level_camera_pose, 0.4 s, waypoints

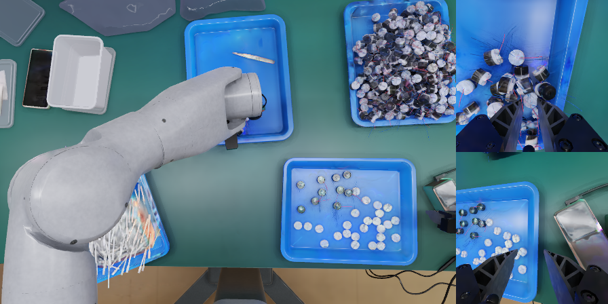R 434 751 -71, -25 95 18, 97 26 -2, 34. L -42 814 137, -10 100 -1, 15 0 -99, 17. Camera 851, -4 100 9, 100 4 0
R609688232475595518597526498034 L490703284490600499515500401017

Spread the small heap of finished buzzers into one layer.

L504703287498600500515500401017
